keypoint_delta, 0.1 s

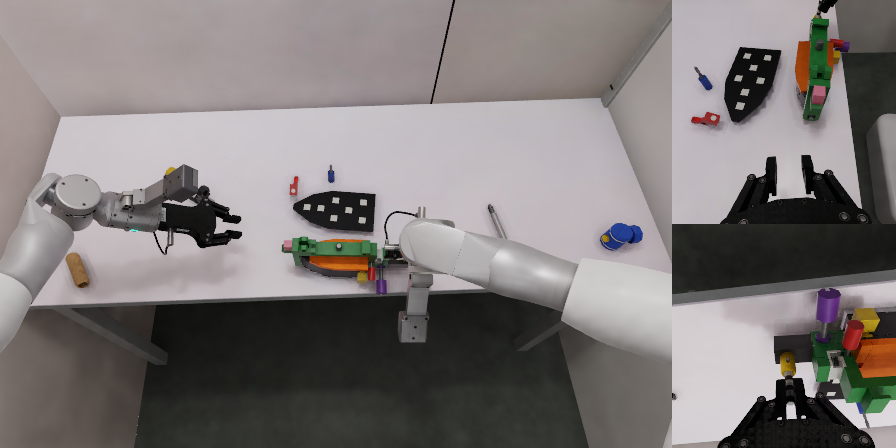R 120 785 351, 0 93 36, -100 -1 2, 7. L -196 746 391, 81 57 14, 14 4 -99, 24. Camera 867, -1 88 47, 100 1 0

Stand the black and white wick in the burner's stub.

R500503499493500500507500500 L500500500500501495499500504
